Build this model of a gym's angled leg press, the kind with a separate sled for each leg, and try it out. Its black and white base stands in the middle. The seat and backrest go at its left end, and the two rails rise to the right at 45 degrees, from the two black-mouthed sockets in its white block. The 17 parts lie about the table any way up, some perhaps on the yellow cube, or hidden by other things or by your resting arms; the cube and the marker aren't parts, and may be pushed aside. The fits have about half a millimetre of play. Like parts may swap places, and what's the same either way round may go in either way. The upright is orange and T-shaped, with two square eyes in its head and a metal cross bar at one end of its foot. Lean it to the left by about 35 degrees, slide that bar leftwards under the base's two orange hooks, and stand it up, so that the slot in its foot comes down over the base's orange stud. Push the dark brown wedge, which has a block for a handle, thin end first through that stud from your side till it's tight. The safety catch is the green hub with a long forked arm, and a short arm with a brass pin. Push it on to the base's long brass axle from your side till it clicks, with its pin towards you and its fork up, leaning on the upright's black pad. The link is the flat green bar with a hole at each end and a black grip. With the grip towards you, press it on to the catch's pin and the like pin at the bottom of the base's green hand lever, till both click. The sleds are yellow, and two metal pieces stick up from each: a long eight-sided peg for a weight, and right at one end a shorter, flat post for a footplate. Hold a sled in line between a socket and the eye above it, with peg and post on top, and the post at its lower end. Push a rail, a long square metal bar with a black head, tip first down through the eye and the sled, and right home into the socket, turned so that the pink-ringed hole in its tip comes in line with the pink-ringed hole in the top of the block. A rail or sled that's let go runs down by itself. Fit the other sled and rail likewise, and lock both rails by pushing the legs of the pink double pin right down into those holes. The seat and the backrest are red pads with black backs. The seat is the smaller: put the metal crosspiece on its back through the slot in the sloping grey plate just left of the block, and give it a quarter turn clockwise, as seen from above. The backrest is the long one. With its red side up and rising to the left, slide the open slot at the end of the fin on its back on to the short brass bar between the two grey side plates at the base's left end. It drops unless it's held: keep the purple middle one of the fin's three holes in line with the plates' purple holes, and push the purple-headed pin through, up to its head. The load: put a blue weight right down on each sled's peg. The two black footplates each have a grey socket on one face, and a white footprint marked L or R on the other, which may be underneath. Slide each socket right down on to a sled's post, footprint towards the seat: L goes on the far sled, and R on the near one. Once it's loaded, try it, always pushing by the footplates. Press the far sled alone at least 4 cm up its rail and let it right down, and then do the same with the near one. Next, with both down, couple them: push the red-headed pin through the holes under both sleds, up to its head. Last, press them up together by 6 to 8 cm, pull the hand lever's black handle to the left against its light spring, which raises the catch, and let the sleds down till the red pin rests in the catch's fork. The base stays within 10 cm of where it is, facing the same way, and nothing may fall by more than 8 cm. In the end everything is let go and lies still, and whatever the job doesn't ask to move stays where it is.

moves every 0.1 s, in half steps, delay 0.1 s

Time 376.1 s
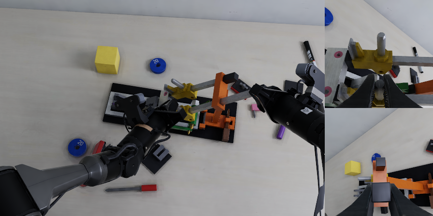C566 R551672334460559570573567486017 L507703341548541578571430493011

L506482501508502501490
L506480501508502501490
L506480501510504501490
L506480501510504501490
L506482501508504501490
L506482499508504501490
L506482499508504501490
L508482499510504501490
L506482499510504501490
L506480499508504501490
L506480501508504499490
L506482501510504501490
L506482499508504499490
L508482499508504501490
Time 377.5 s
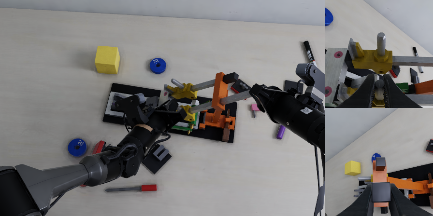C566 R551672334460559570573567486017 L507703341548541578571430493011

L506482499508504501490
L506480499508504501490
L506480499510504501490
L506482499508504501490
L506480501508504501490
R496504500 L506480501508502501490
R492508503 L506482499508504501490
R490512503 L506482499510504501490
R488514503 L506480501508502499490
R487518506 L506480499508504499490
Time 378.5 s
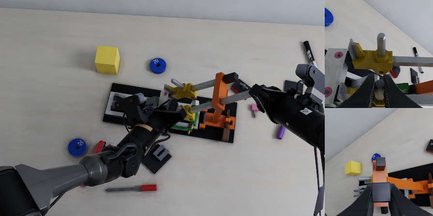C566 R551672334460558571573567486017 L506703341548541578572430493011

R483522506492494501490 L506482499508504499490
R483520506492494501490 L506482499508502499490
R483520506492494501490 L508480499508502499490
R483520506492496501490 L506480499508504499490
